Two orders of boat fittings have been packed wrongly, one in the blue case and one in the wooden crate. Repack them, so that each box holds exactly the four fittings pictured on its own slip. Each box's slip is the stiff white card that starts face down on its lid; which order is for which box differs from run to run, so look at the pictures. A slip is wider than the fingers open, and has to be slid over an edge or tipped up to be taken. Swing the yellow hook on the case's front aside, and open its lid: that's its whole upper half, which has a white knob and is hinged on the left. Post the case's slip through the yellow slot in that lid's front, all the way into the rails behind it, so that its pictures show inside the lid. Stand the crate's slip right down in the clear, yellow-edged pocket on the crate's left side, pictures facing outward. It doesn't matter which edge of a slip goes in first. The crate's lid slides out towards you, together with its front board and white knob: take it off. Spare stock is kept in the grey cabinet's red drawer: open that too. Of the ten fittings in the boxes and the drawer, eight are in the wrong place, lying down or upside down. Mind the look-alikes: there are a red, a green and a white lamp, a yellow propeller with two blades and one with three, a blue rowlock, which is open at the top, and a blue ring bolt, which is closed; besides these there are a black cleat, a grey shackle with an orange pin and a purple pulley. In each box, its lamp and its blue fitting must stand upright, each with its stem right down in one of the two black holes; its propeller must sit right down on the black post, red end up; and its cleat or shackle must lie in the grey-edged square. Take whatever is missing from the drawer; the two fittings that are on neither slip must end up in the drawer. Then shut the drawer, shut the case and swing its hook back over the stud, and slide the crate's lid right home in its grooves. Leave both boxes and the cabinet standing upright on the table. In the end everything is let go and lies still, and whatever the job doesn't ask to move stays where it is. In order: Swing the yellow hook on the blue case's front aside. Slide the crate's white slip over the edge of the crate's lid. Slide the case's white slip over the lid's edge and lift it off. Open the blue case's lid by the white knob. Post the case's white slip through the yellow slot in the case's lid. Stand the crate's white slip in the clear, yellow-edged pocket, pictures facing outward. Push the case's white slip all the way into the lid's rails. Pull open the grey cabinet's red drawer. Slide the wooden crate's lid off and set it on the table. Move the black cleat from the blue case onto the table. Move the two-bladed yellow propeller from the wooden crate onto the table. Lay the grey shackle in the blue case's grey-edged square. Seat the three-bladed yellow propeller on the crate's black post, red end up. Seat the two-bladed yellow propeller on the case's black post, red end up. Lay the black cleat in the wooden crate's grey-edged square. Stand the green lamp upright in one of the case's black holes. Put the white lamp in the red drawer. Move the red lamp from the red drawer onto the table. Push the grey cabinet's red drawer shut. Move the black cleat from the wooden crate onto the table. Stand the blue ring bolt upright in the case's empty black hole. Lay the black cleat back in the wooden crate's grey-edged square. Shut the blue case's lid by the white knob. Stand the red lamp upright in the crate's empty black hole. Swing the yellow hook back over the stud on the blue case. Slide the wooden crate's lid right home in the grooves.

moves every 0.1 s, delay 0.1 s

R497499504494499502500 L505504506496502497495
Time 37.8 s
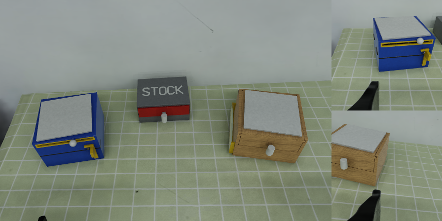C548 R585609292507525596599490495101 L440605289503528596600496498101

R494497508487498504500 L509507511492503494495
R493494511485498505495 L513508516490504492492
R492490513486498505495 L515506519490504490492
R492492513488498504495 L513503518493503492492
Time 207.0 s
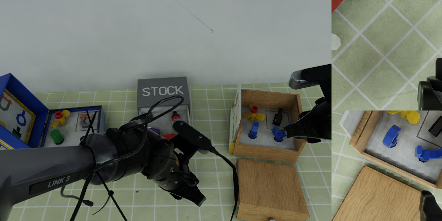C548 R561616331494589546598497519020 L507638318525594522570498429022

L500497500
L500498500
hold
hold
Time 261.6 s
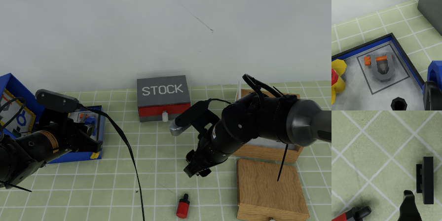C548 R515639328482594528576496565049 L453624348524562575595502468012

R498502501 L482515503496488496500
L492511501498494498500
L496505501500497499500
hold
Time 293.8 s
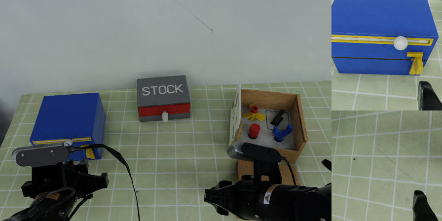C548 R518632305460582542590543503032 L454622324498553585600494507022

R543507481480507475500
R559510483481512471500
R566512483483516470500
R558509486487515475500
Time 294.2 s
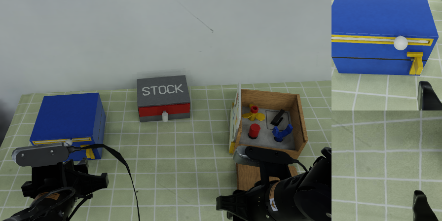C548 R528635298480595525597522493032 L454622324498553585600494507022

R547506489491513480500
R528502495495509488500
R515499499498505493500
R507499502499503496500
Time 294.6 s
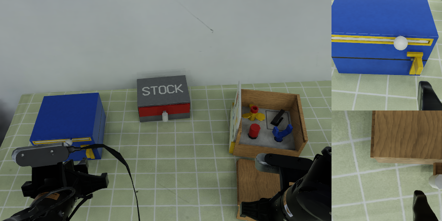C548 R543638294505599515598498479032 L454622324498553585600494507022

R505498502500502497500
R504498503
R504498503
R502499502
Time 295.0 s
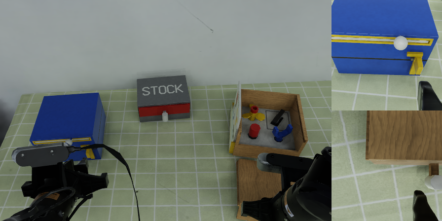C548 R544638294507599515597497478032 L454622324498553585600494507022

R501500501
R501501501
hold
hold
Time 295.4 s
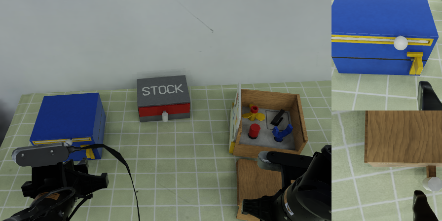C548 R544637294508599515597496477032 L454622324498553585600494507022

R501510502
R502518504
R502524505
R501527504
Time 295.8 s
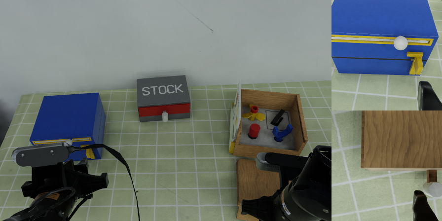C548 R545640295509599514597494477032 L454622324498553585600494507022

R501520502
R501511500
R501505499
R502504498
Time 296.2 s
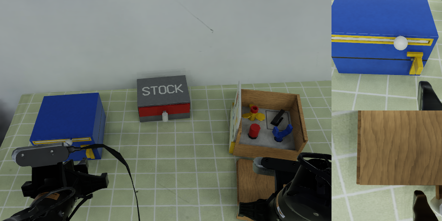C548 R545645297509599515597495477032 L454622324498553585600494507022

R502503497
R502503497
R501503498499500500468
R500501499499500500468
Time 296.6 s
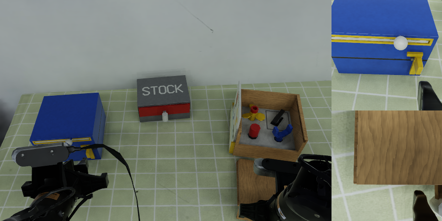C548 R545646296509599515597495477025 L454622324498553585600494507022

R500501499499500500483
R500501499499500500487
R500500499499500500487
R500500499499500500487
R500496498501500500490
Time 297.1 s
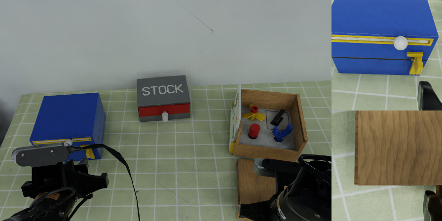C548 R545646296509599514597495477014 L454622324498553585600494507022

R499491497502500500490
R499486498507500499490
R498481501512500498490
R499477505516500498490
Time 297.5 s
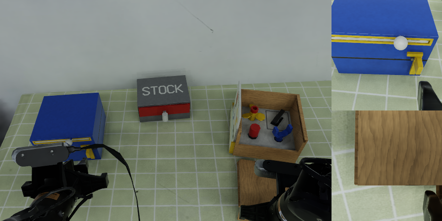C548 R545645295509598517597495476014 L454622324498553585600494507022

R499476507518499498490
R499477507518499497490
R499477506517499497490
R500482506512500498490
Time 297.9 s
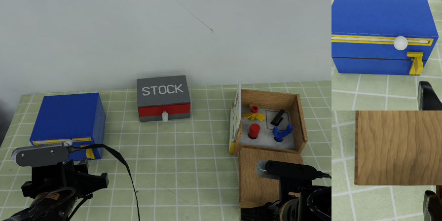C548 R545640297513594533597495477014 L454622324498553585600494507022

R501487505508500500490
R500491503504499500490
R500492502503499500490
R500492503503499500490
